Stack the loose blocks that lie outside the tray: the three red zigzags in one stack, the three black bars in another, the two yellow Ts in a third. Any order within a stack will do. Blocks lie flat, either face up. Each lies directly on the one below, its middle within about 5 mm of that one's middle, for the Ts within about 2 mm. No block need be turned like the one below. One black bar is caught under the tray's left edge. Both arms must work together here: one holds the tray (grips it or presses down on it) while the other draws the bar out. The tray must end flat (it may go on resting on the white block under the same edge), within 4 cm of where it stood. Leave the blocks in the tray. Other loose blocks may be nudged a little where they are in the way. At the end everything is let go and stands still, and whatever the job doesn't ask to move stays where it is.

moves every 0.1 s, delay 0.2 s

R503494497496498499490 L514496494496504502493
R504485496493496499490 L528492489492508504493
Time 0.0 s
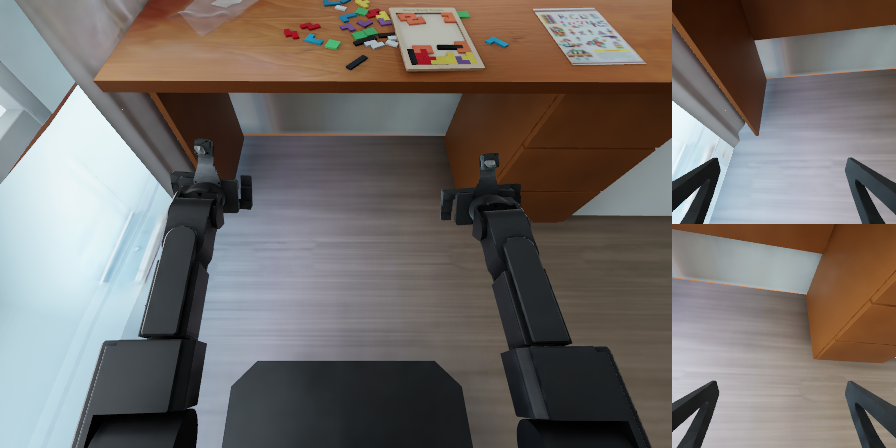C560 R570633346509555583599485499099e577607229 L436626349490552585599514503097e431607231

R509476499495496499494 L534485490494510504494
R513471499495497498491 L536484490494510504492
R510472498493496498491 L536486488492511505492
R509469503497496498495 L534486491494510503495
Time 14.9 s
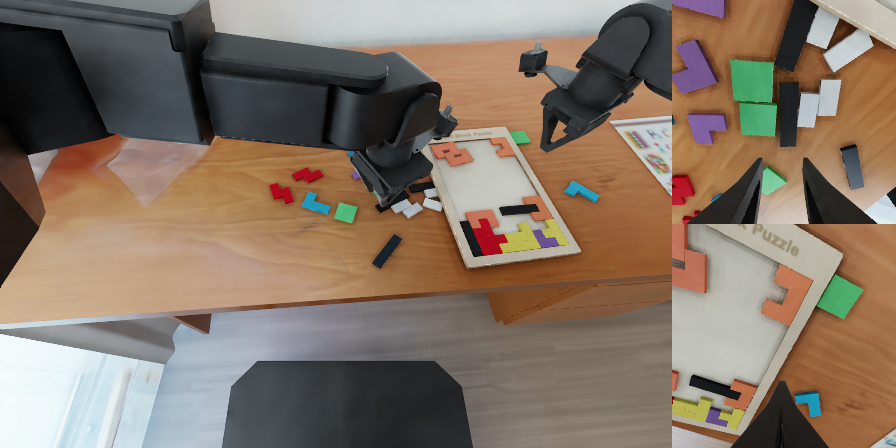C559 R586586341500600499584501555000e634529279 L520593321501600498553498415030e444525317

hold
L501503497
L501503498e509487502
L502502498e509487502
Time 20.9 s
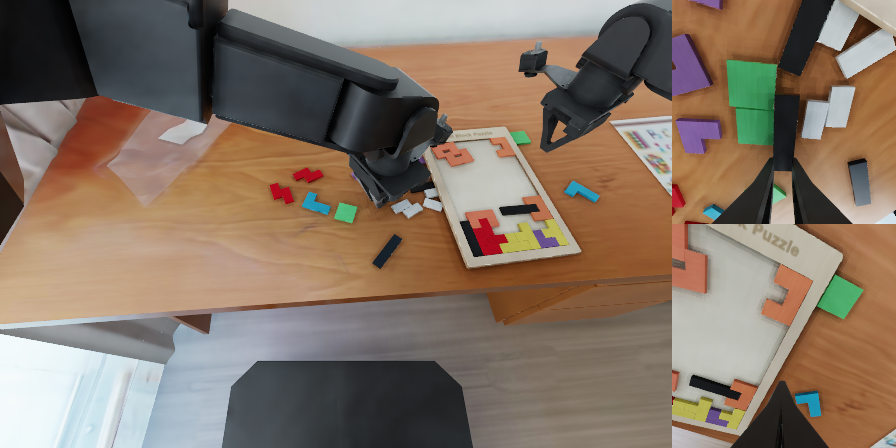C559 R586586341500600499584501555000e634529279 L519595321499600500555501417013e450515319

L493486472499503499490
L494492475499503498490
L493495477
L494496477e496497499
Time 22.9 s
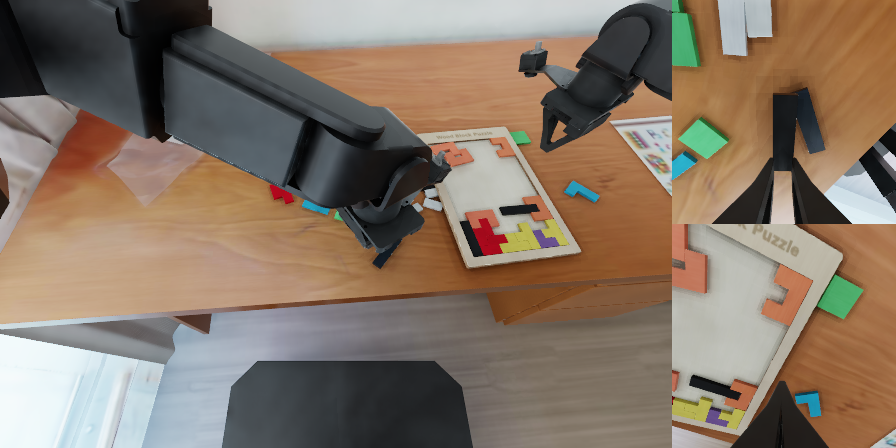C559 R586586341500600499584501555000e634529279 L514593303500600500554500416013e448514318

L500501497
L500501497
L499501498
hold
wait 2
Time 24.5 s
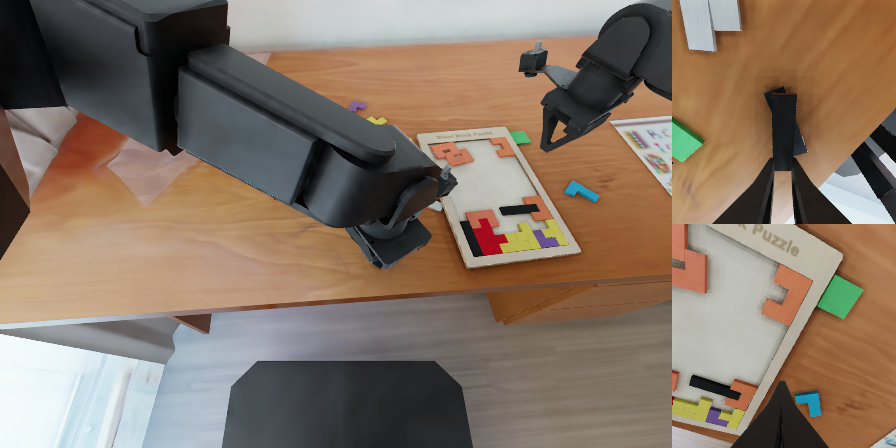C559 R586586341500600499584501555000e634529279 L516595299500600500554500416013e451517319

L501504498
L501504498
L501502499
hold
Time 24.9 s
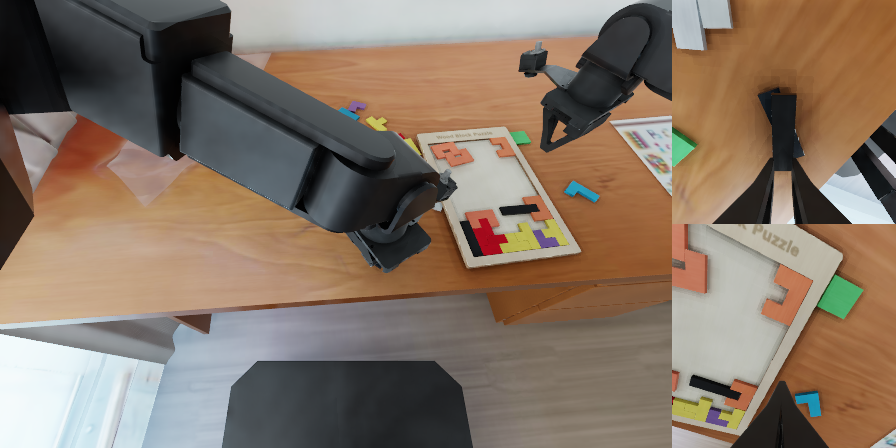C559 R586586341500600499584501555000e634529279 L516596298500600499554499416013e451518319

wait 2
L501500500500500501517
L501500500500500501517
L500500501500500500515
hold
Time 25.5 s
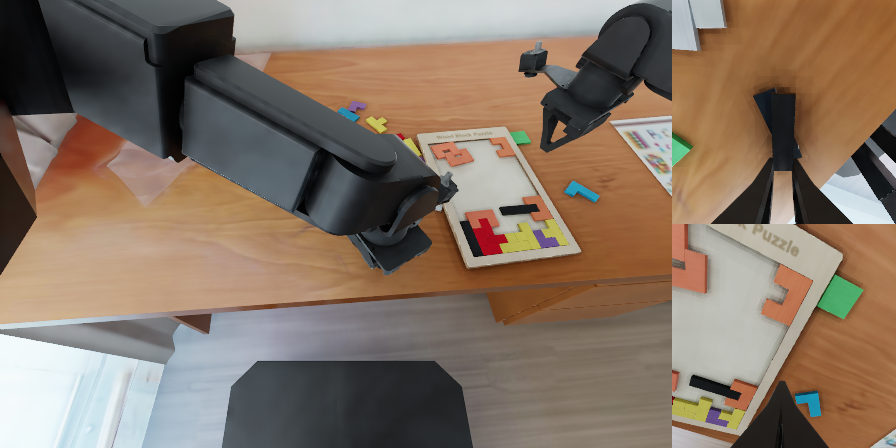C559 R586586341500600499584501555000e634529279 L516597298500600499553499415019e452518319

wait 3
L500498500
L500495500
L500491500
Re500482503 L501487500
Re500478504 L507481509501505499500
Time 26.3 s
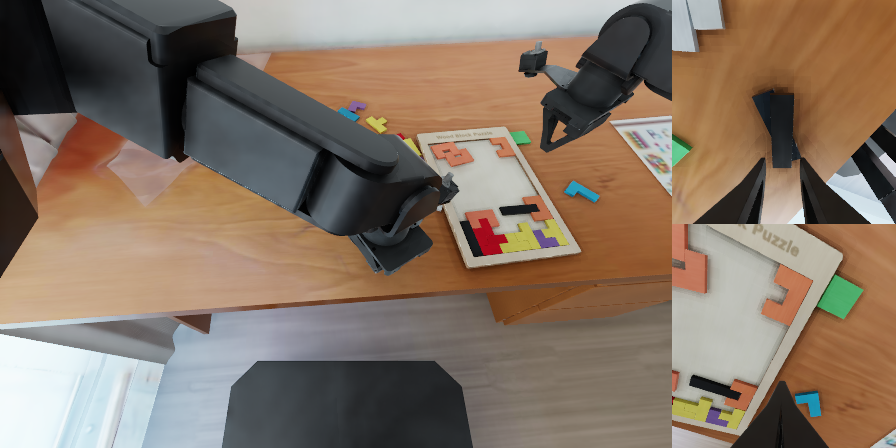C559 R586586341500600499584501555000e634528279 L516597297500600499553499415026e452518319

R506496500 L513476519501510499500
R505498499 L518479531502509499500
L522484539503506499500
Re499479504 L522488536502505499500
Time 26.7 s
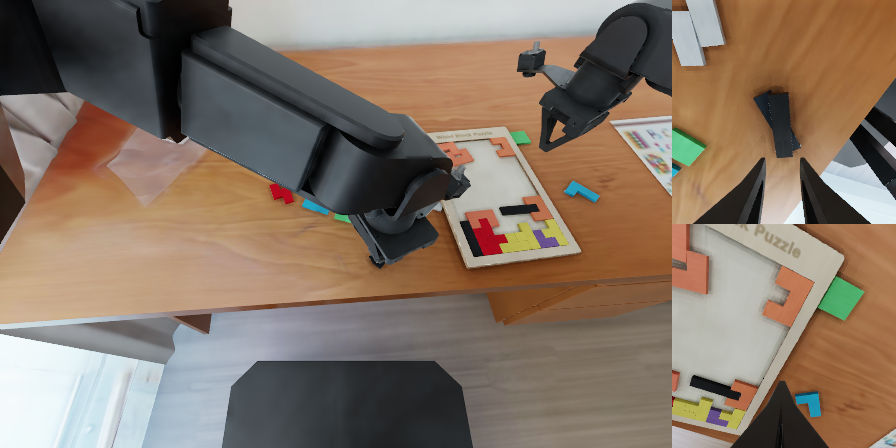C559 R586586341500600499583500555000e634524280 L518592300499600497544498410026e452513319

R499506497e498478505 L523490536502505498500
R502506497 L523492538502505498500
R498511495 L524494540503505499500
R497510495 L517493528503502499500
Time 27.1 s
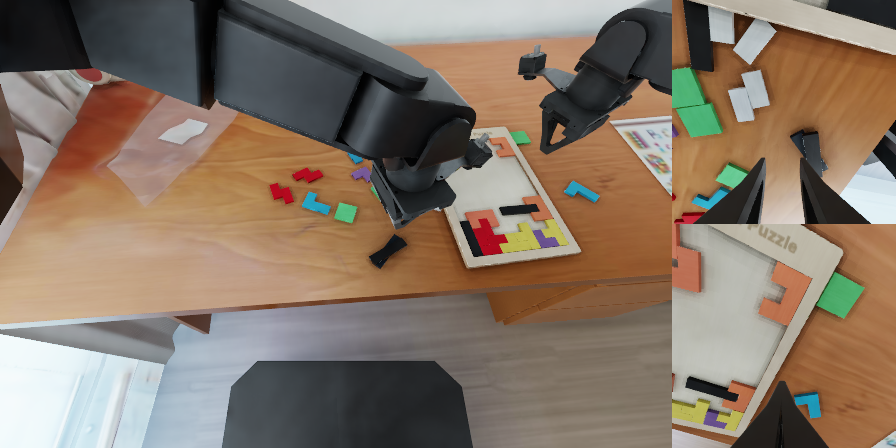C559 R587587341501600499584500554000e634520281 L525590312499600497535498406026e455509319

R497512495e498491504 L516493527502503499500
R497517493e497490505 L517494526501507499500
R498513492 L519495530503504499500
R496508498 L515497525502503499500
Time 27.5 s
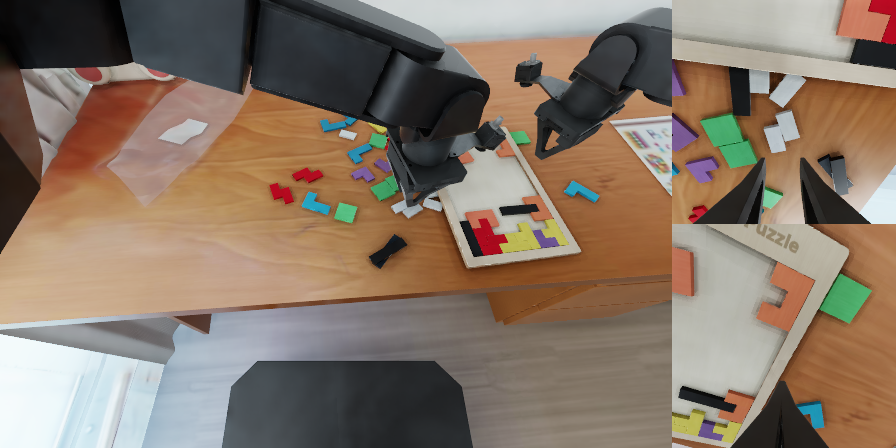C559 R586591340501600499584500554000e634519281 L531590321499600497526498404026e460509319

R495510498 L512499519501503499500e514495499
R496511498500499501500 L510499515501502499500e513495499
R496511498e496494506 L505503508
R497513497e495494507 L502503505
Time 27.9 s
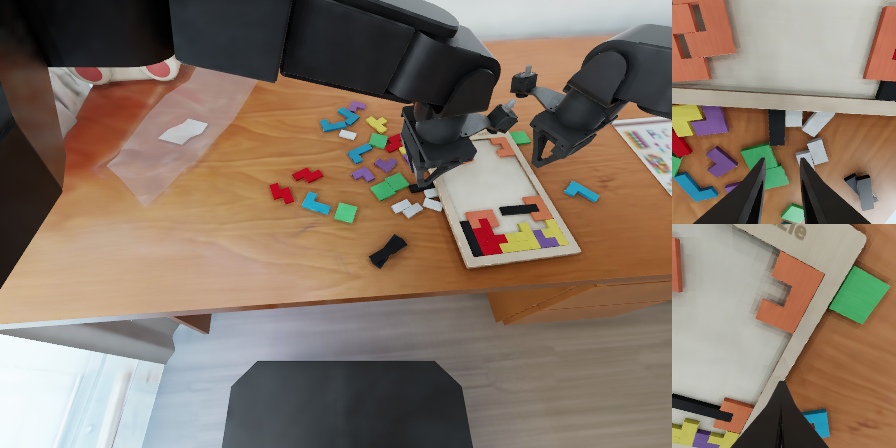C559 R586594339501600500584499554000e633519282 L536591330500600498521498402026e465509319

R497510497 L501505501
R500500500500500500500 L500500500 B500500500
R500500500500500500500 L500500500
R498499504
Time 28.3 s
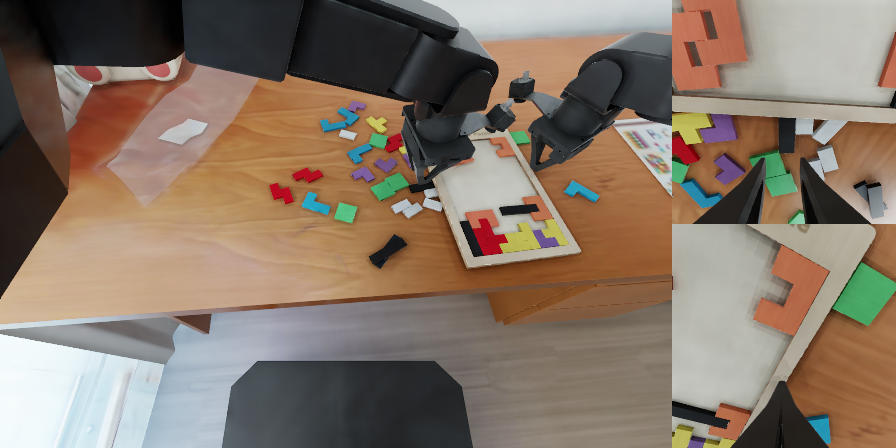C559 R587596339502600500583499555000e633519282 L536592332500600499521500402026e467508319

R498500502
hold
hold
R496501501500501502500 L502503499
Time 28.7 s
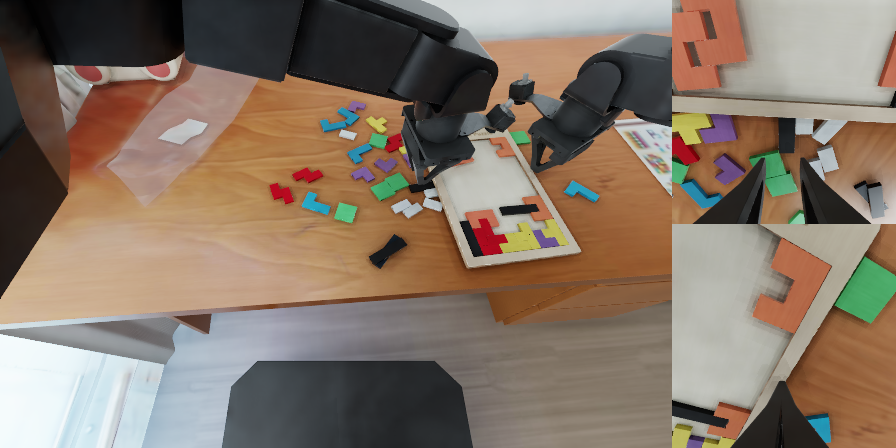C559 R587596338502600500583498555000e633519282 L536592332500600499521499402026e467509319

R493502501500501503500 L503506499
R494503499 L502506498
R495503500 L502505497
R495503500e496493506 L502504498
R496505500e495493506 L502504498
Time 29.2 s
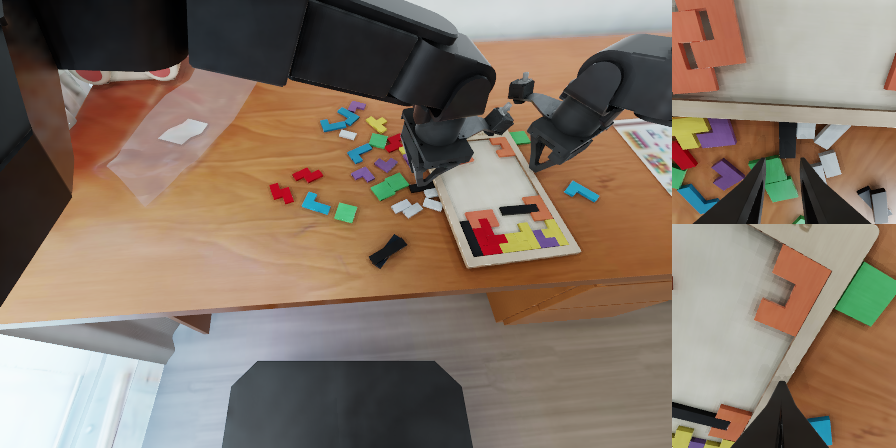C559 R586596339501600501584499555000e633519282 L536593332500600500521500402026e467510319

R498505500 L502504498
R498504501 L502502498
R498505501 L502501498
R498506501 L502501498
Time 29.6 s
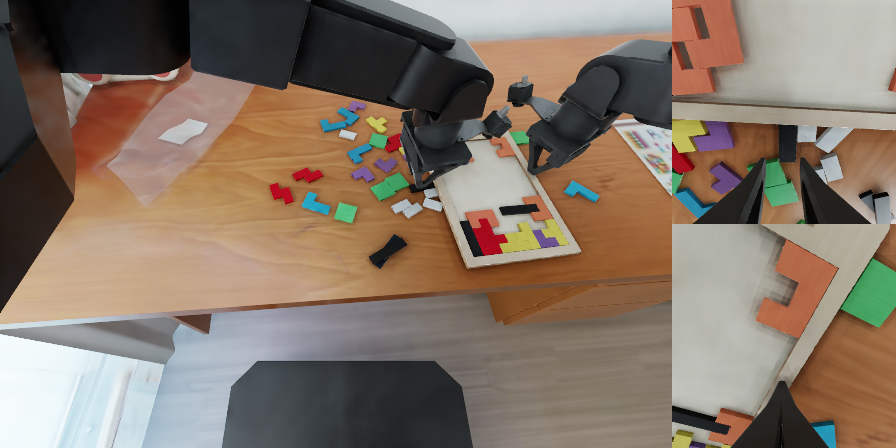C559 R586597338500600500584500555000e633518283 L536594332500600500521500402026e468510319

R498507500 L502501498
R498507500 L502500498
R498506500e495495506
R498505501e495495506
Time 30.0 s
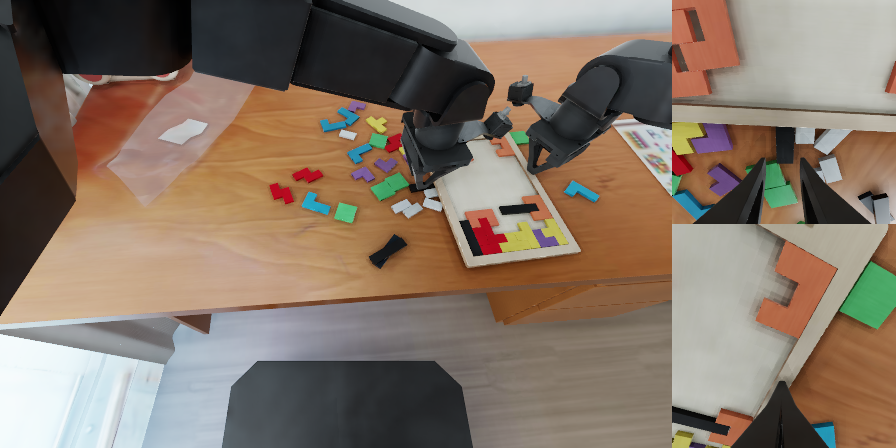C559 R586597339499600501584500555000e633518283 L537595331500600500520500402026e468510319

R499507498
R497505500
R497505500
R497505500
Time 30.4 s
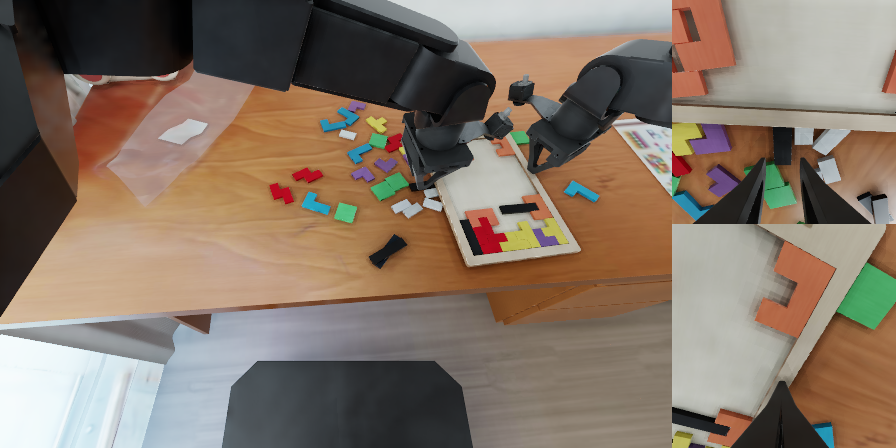C559 R586597339499600502584500554000e632517283 L537595331500600500520500402026e468510319

R498505499
R498505499
R498505499
R498505499
R498505499
R498505499
R498505499
R498505499 L499503501500499500500
R498505499 L498505501
R498505499 L498505500
R498505499 L498506501
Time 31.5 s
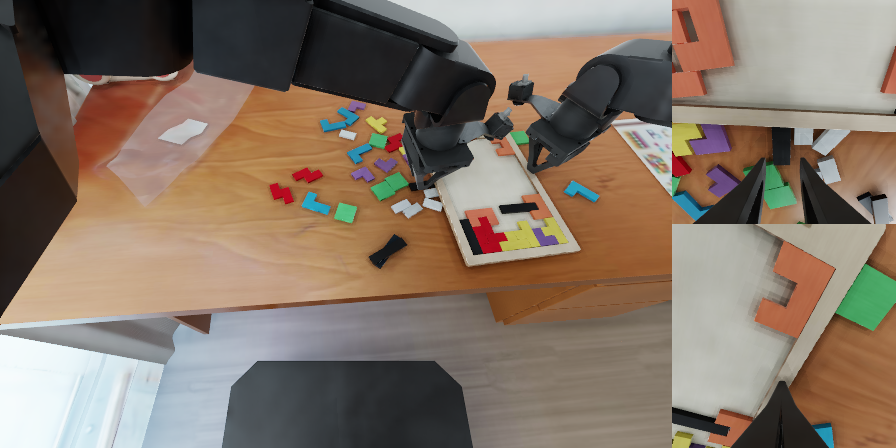C559 R586597339499600501584500554000e632516283 L537595331500600499520499402026e468511319

R498505499 L498508502
R498505499 L498508502
R498505499 L498507501
R498505499 L499505502
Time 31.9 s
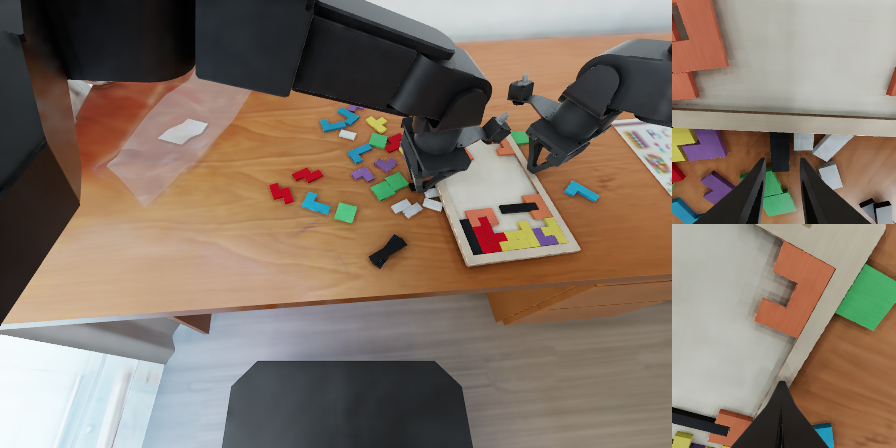C559 R586597339499600501584500554000e632516283 L537597331500600499520499402026e468512319

R498505499 L499503502
R498505499 L499502502e497506500
R498505499 Le497505500
R498505499
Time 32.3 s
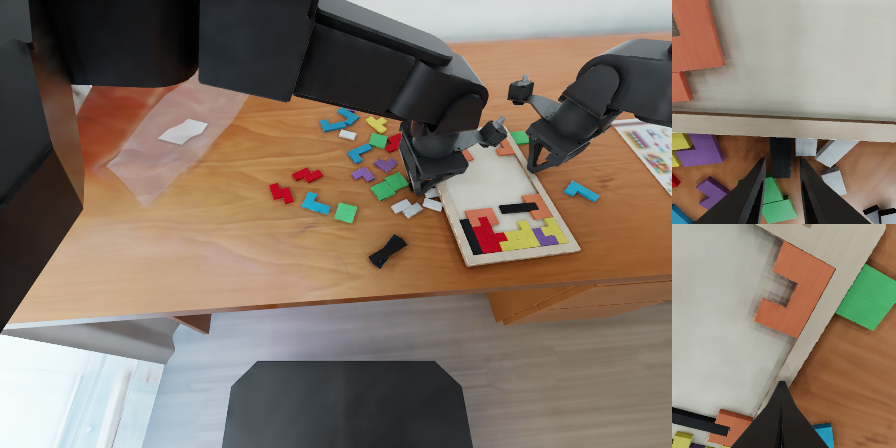C559 R586597339499600501584500554000e632516283 L536598331500600499521499402026e468513319

R498505499
R498505499
R498505499
R498505499
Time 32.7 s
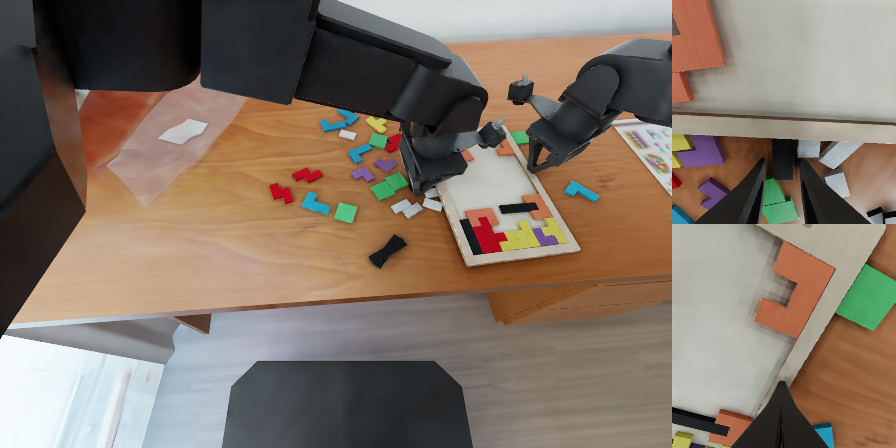C559 R586597339499600501584500554000e632516283 L536599331499600500520500402026e468514319

R498505499
R498505499
R498505499
R498505499
R498505499
R498506499 L499500500500500500481
R498507499 L499500500500500500481
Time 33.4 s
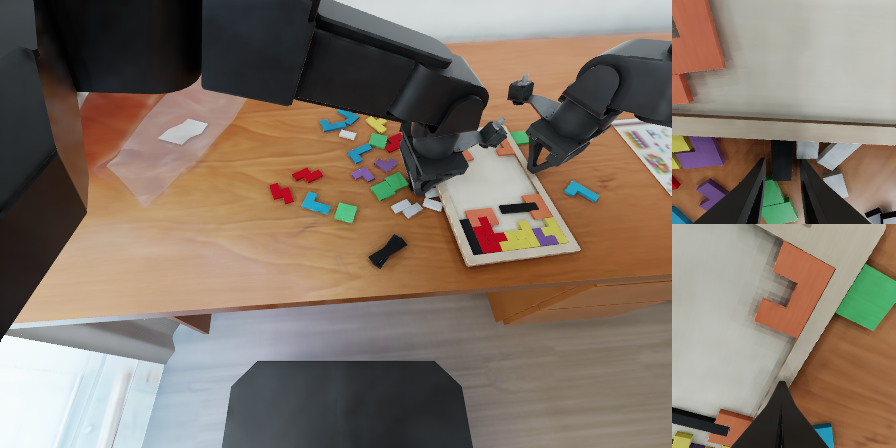C559 R586597339499600501584500554000e632516283 L537599331500600500521500402026e468514319

R498507499 L499500500500500500489
R498507499
R498507498 L497500497500496500500
R498507498 L495500496500492500500
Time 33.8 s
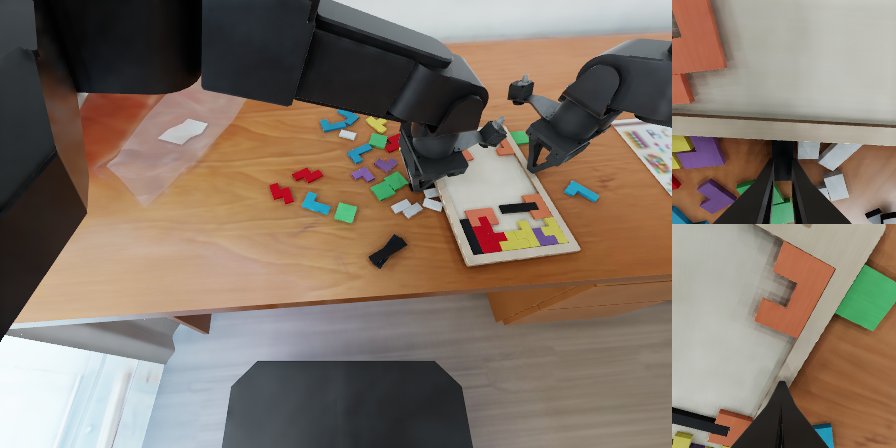C559 R586597339499600501584500554000e632516283 L537599331500600500521500402013e468514319

R498507498 L492500493500491500490
R498507498 L491500491499492500490
R498507498e496496506 L494500491498495501490
R499507497e496496506 L495500491499495501490
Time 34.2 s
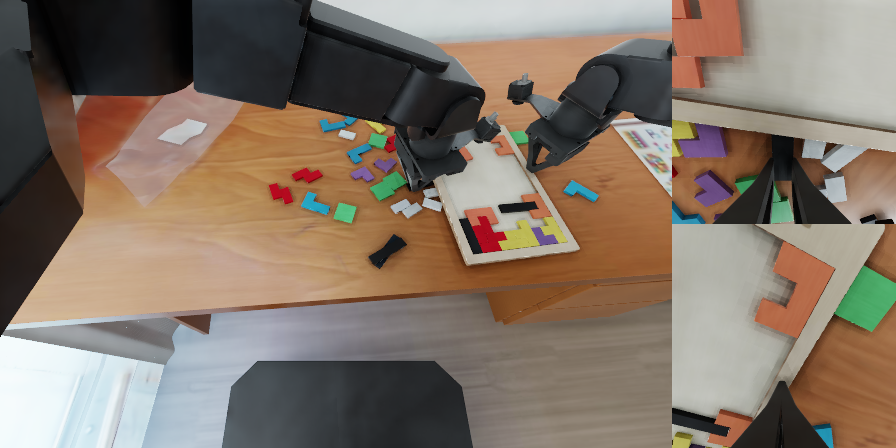C559 R586597339499600502584500554000e632516283 L535599332501600501532501405013e466515319

R499507497 L495500491499493500490
R499507497 L495500490499495500490
R499507497 L495500491499497500490
R499507497 L496500491498497500490
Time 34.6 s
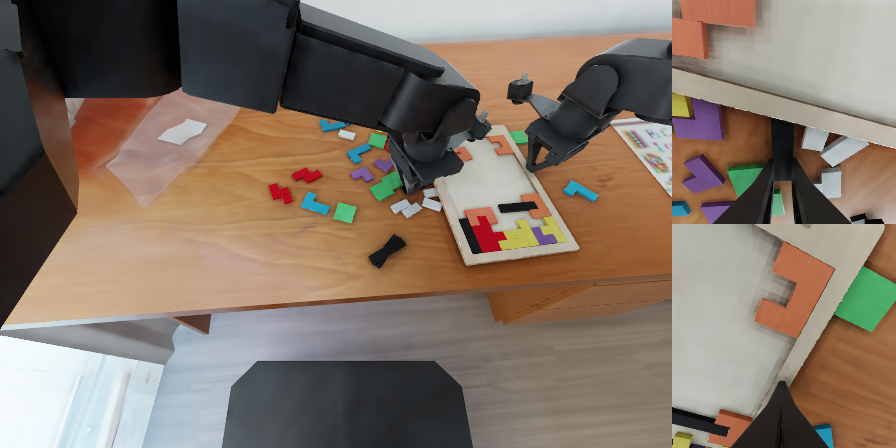C559 R586597340499600502584500554000e632515284 L533599330500600501542501409013e464515319

R499507497 L497500492
R499507497 L499500494
R499507497 L499500495
R499507497 L499500495
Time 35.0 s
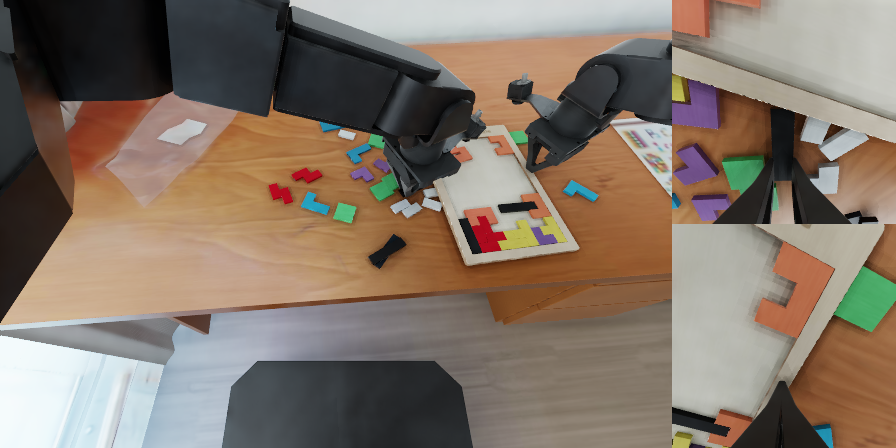C559 R586597340499600502584500554000e632515284 L532599329501600501546500411013e463516319

R499507497 L499500496
R499507497 L500500497
R499507497
R499507497
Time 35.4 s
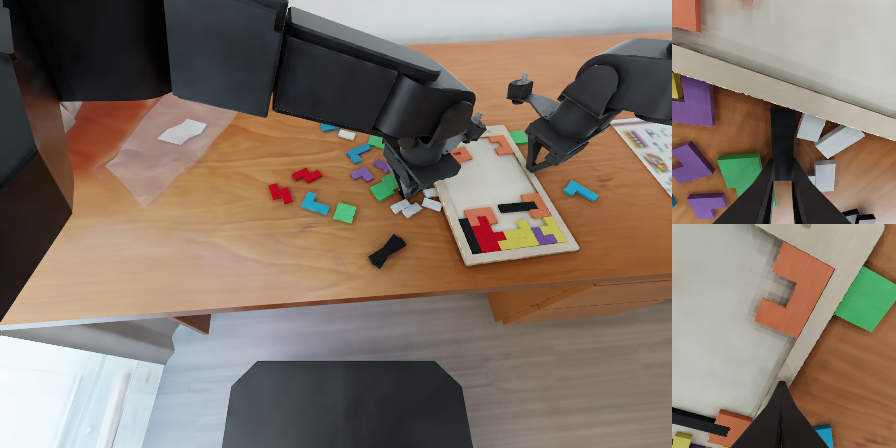C559 R586597340499600502584500554000e632515284 L532599328501600500546500411013e462516319

R499507497
R499507497
R499507497
R499507497
R499507497
R499507497 L499498500
R499507497 L498497500
R499503497 L498492502
R499499497 L498487504
R498491497 L495476499502498500490
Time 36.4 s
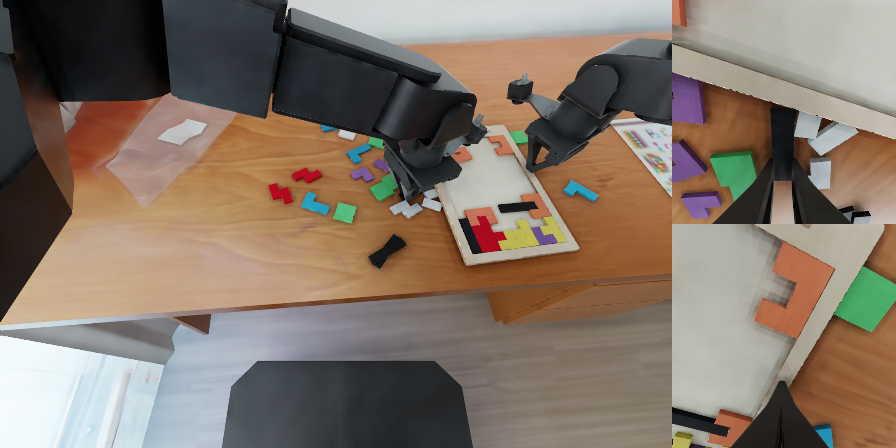C559 R586597340499600502584500554000e632515284 L532599327500600499545499411013e462515319

R498484498 L493466494503497500490
R497480499 L489465485503498499490
R496478501 L486472478502498498490
R495484500 L488484482
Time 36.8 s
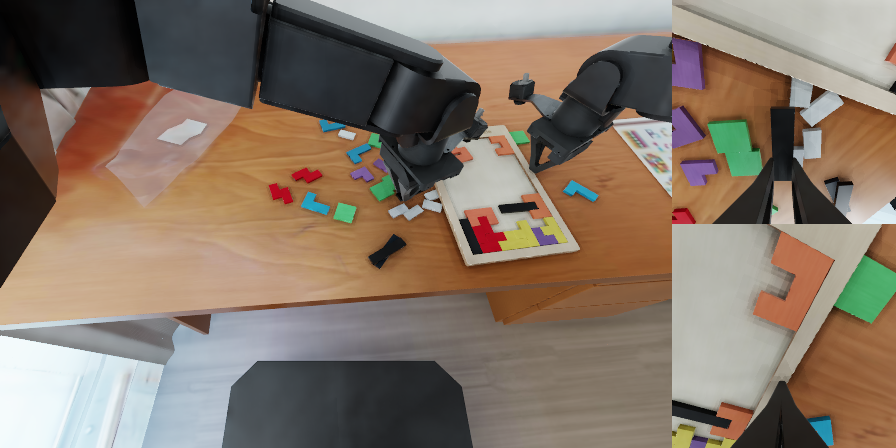C559 R587596339501600499584500554000e632514284 L529592323499600498549499413013e459512319

R497490499 L488489481502500499490
R498492499e500489499 L486491479503498499490e491490499
R498493499e499488500 L488492480
R500493500 L488495484502500500490
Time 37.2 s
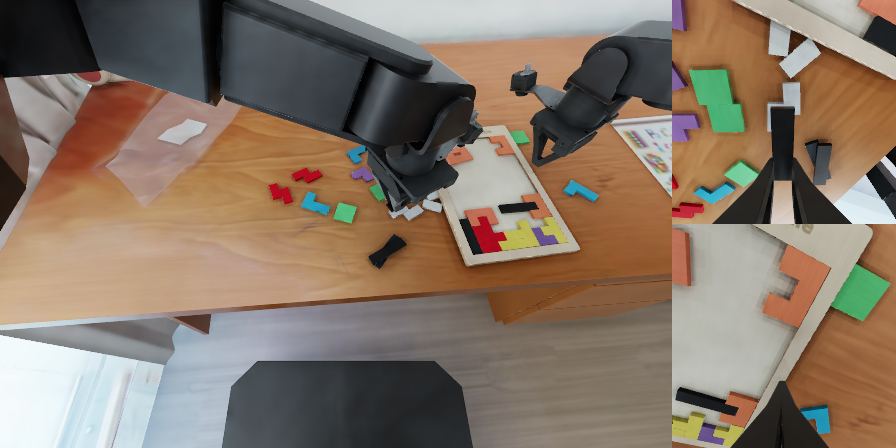C559 R586592339500600499584500554000e631512284 L524588314500600498552499414013e454509319

R498496498 L487498487502497501490
R497496498 L488499487
R498496499 L491501490
R499496500 L492503493501499500490
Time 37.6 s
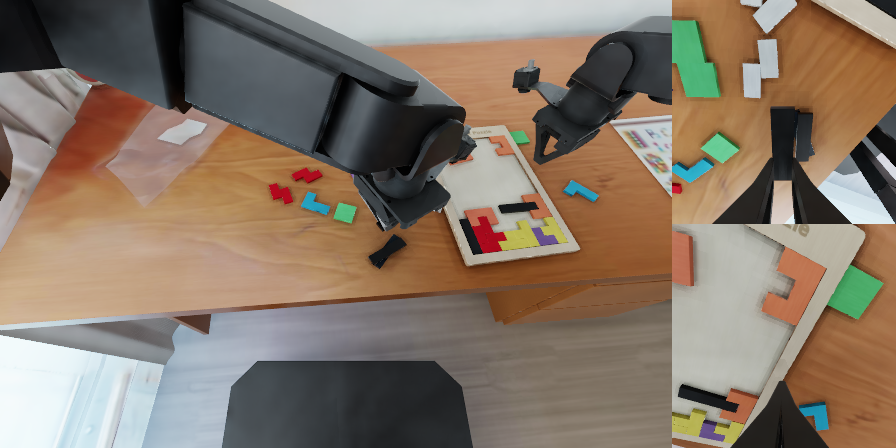C559 R586592339500600499584500554000e631510284 L520587306500600499553499415013e452509318

R501498500 L493504496
L496507499
R502500499e498493501 L498508504
Re498492502 L498509505
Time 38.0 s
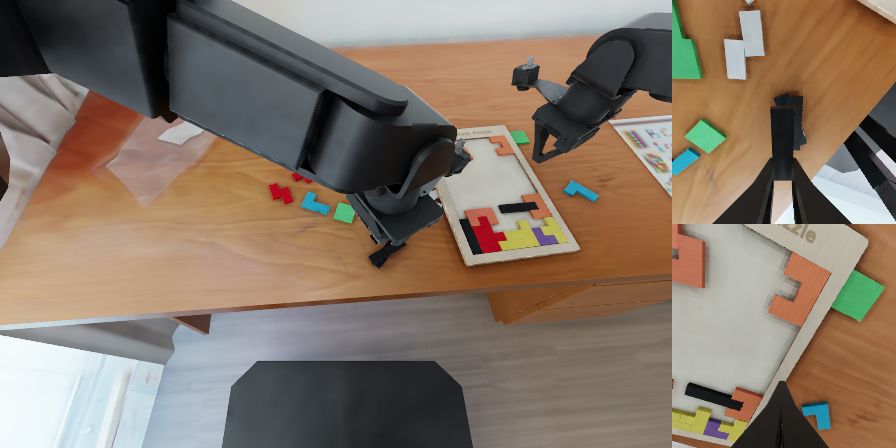C559 R585591339499600500584500555000e631509284 L518588302500600498553498415013e451510318

R502499501 L499506506
L499506507
L500507507
L499506507
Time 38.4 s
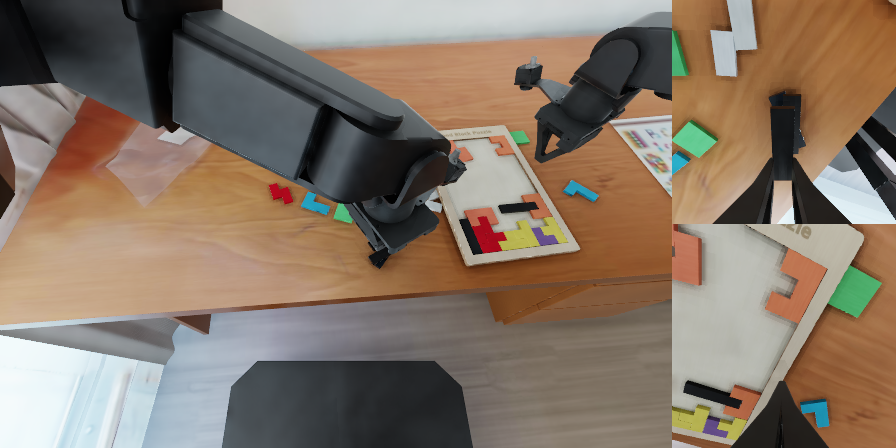C559 R586590339499600500584500554000e631508284 L517590301500600497552498415013e451511319

L500504508
L500503510503498500490
L500503510503498500490
L500502508
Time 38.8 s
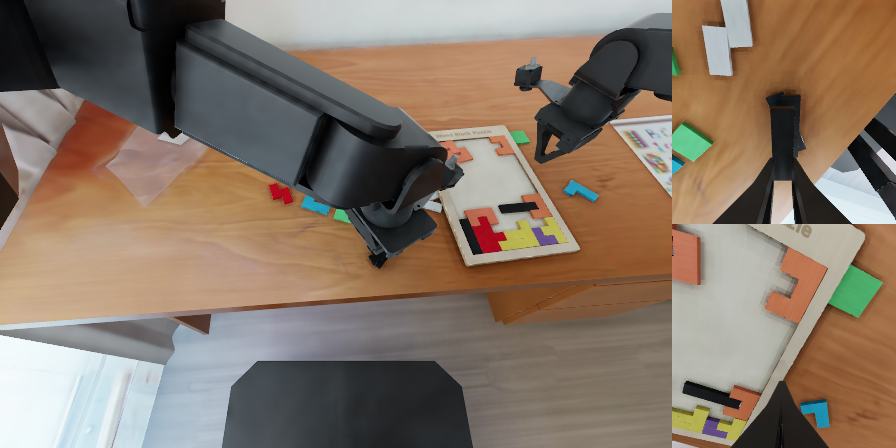C559 R586591339499600500584500554000e631508284 L517592300500600498552498415013e451513319

L501501508
L501501509
L500501507
L500500505
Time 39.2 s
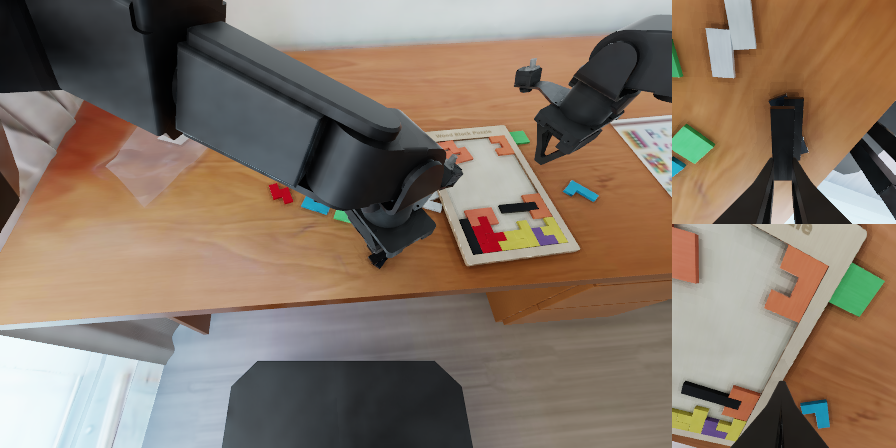C559 R586591339500600500584500554000e631508284 L517593301500600499553499415013e451513319

L500499502
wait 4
L501500496500501500490
L502500492500503500490
L502500492
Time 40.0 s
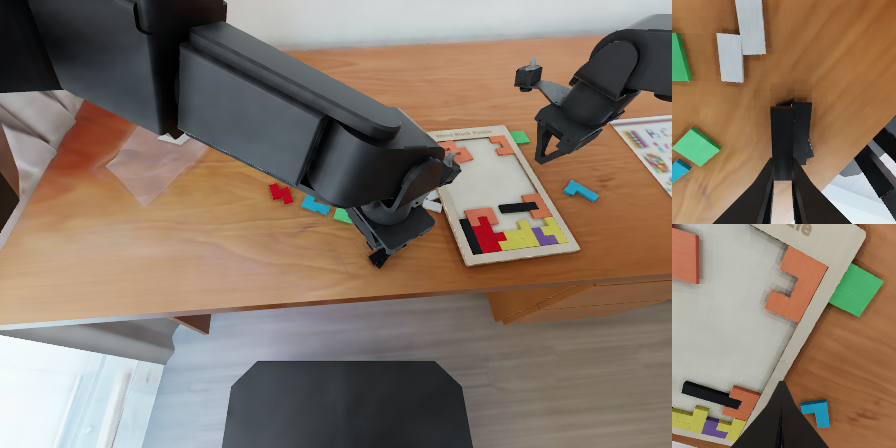C559 R586591339500600500584500554000e631508284 L517593302500600500554500416013e451513319

L503500491499503500490
L503500488499504500490
L502501489499503500490
L501503491
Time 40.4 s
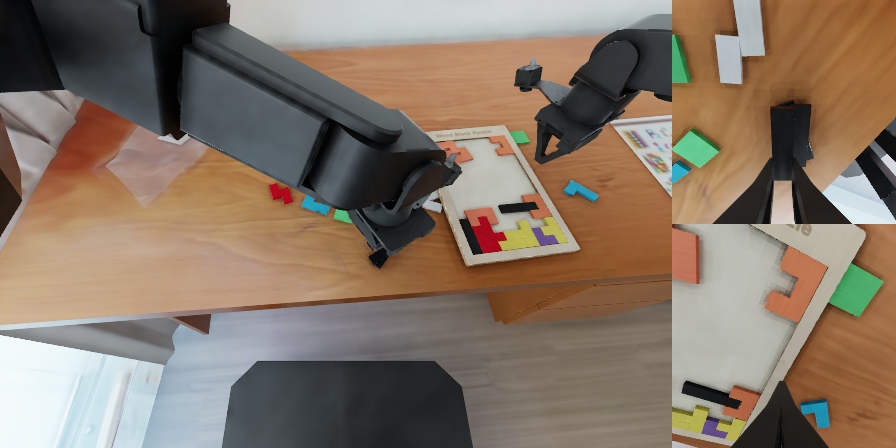C559 R586591339500600500584500554000e631508284 L517593302500600500553500415013e452513319

L501504493
L501505493
L501505494
L501504494
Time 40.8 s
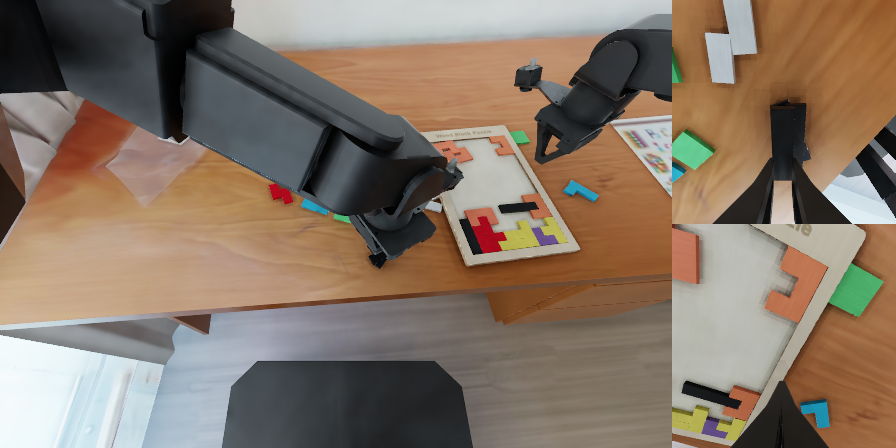C559 R586591339500600500584500554000e631508284 L517594301500600500552500415013e453513319

L501503494
L502501494
L502501494
L502501495
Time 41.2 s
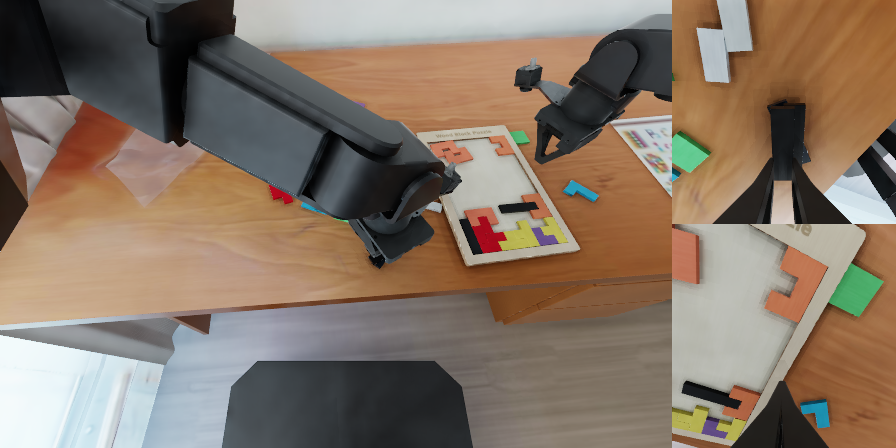C559 R586591339500600500584500554000e631508284 L517595301500600500552500415013e453514319

L501500496
L500500498
hold
hold
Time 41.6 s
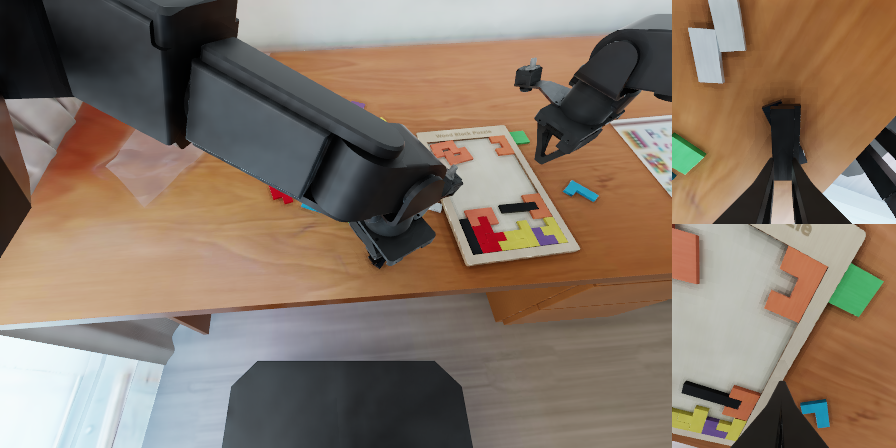C559 R586591339500600500584500554000e631508284 L517596300500600500551500414013e453515319

hold
L501499497
L501499495
L501499495
L500499497
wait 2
L500499499500500500517
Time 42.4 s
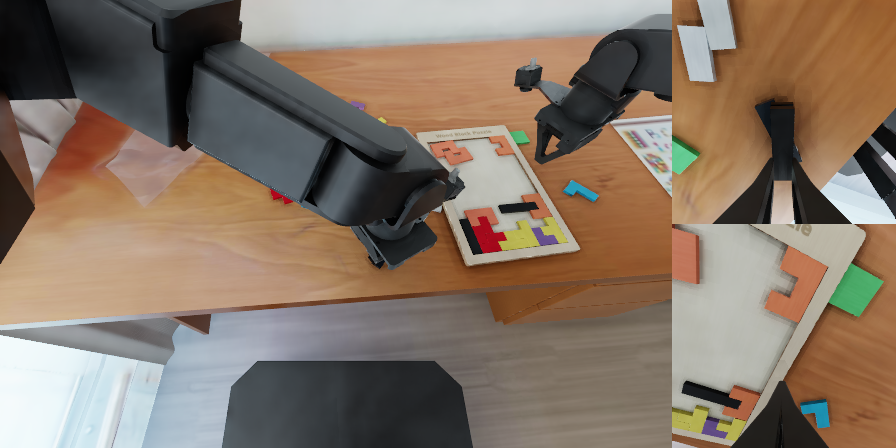C559 R586591339499600500584500554000e631508284 L518596299500600499551500414013e454515319

L500499499500501500517
L500499499500501500515
L500499500500500500505
hold
hold
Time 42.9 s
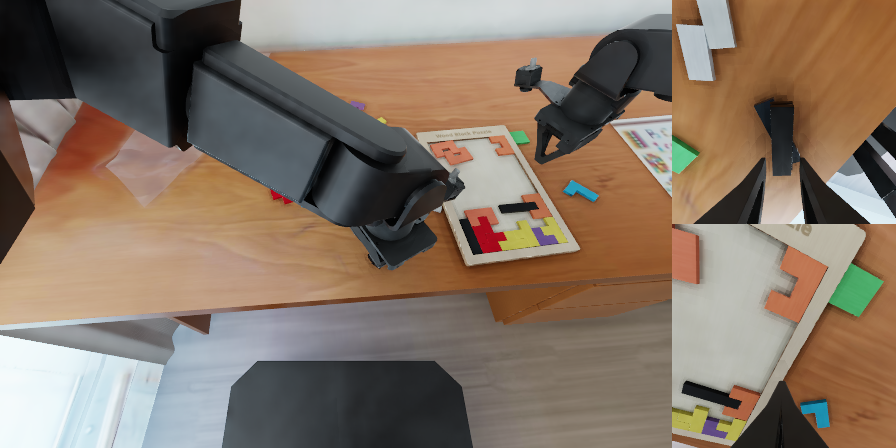C559 R586591339499600500584500554000e631508284 L518596299500600499551500414026e454515319

hold
L500498501
L500496501
L500491501
L500488500
L493484507501502499505
L487482514501503499505
L475485524501502500507
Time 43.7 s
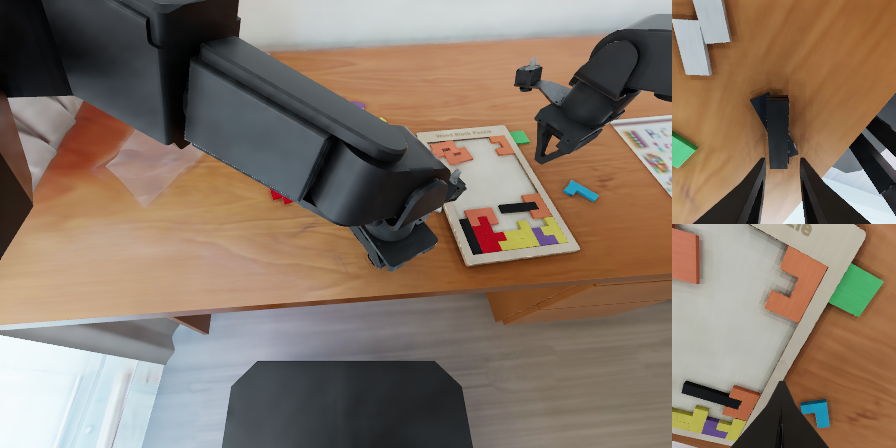C559 R586591339499600500584500554000e631508284 L517594298499600499549499413026e452514319

L470488528502501499506
L473492527502499500500
L471496526501499501505
L470498528501501501505
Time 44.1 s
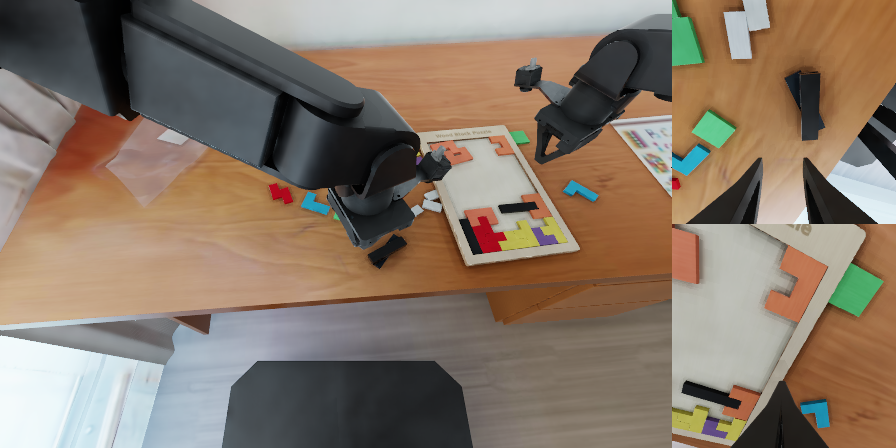C559 R586591339499600500584500554000e631508284 L510589304501600499544498410031e442507317

L467499531e464496489
L466499534503497501505e464498488
L469500530501500500505
L470500529501499501505
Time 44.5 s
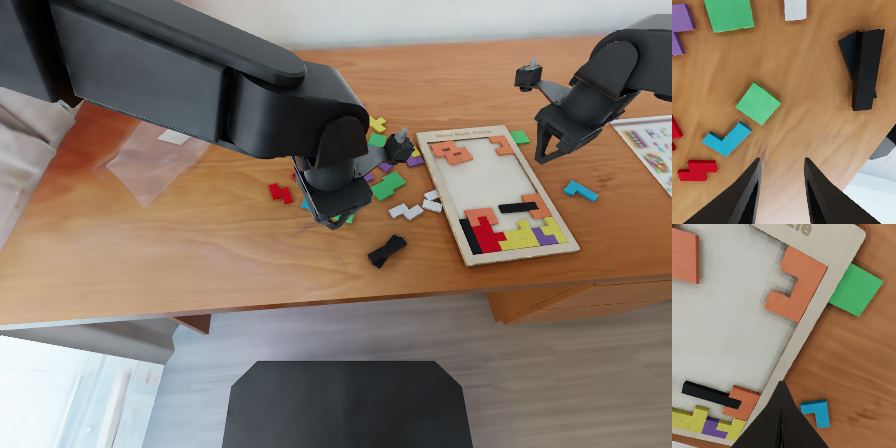C559 R586591339499600500584500554000e631508284 L500588311500600499539499408033e431505314

L468501530502498501506
L471500529502499501505
L474500526502498501500
L479501523502498501506e484504492
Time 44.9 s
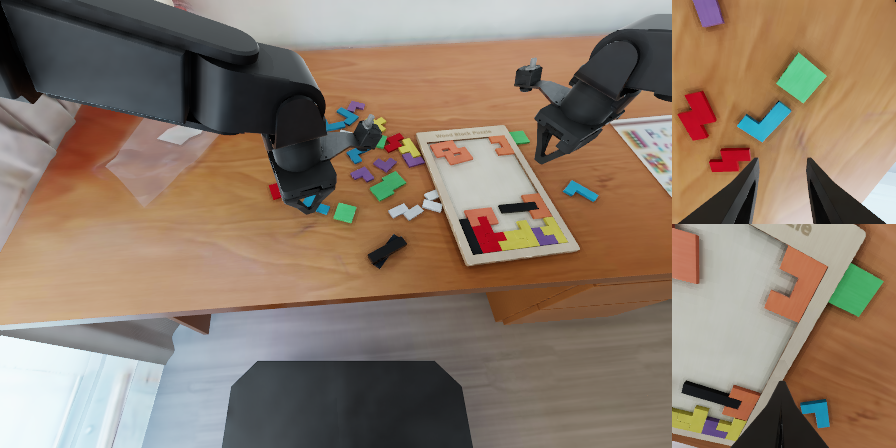C559 R586591339499600500584500554000e631508284 L490589318501600498535498406037e422504310

L482501519501499501506e485506493
L486501515501497499500
L492506510501497500500
L496507506
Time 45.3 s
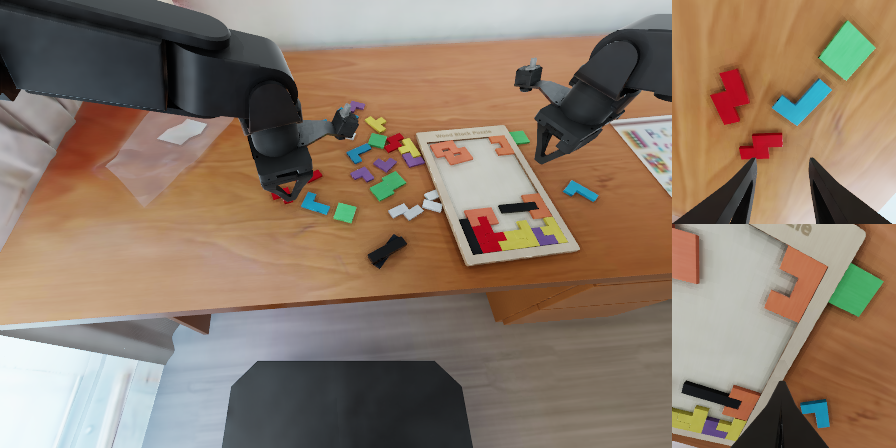C559 R586591339499600500584500554000e631508284 L483590324500600499533499406040e417504308

L497509505
L496507505
L496507505
L496508505
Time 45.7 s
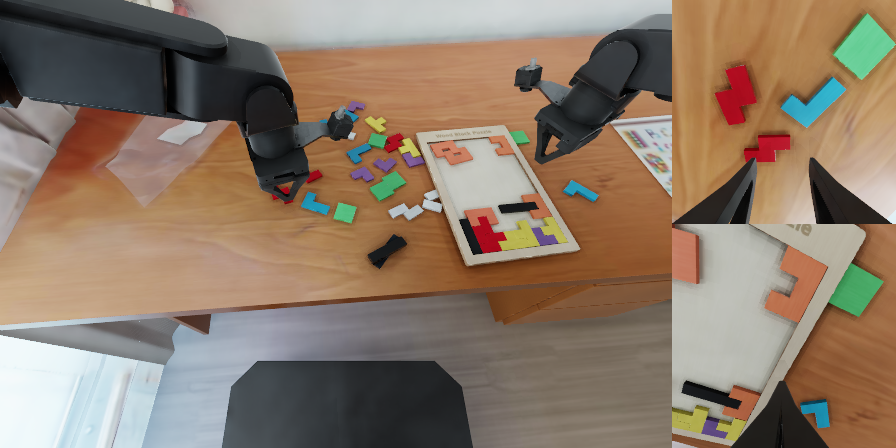C559 R586591339499600500584500554000e631508284 L483592325500600500534500406040e416506307

L496508504e497510499
L496507503e497510499
L498505503
L498501506
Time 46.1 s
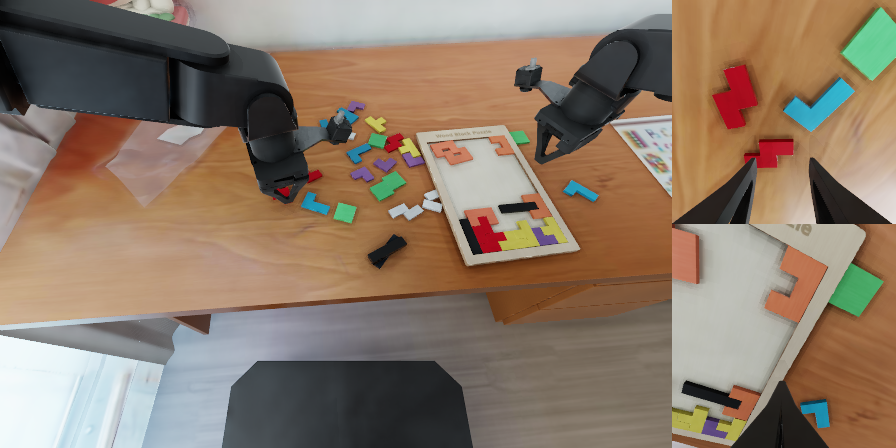C559 R586591339499600500584500554000e631508284 L482594325500600500534500406040e416508308

L498499507
L498499506
L498499506
L498499506
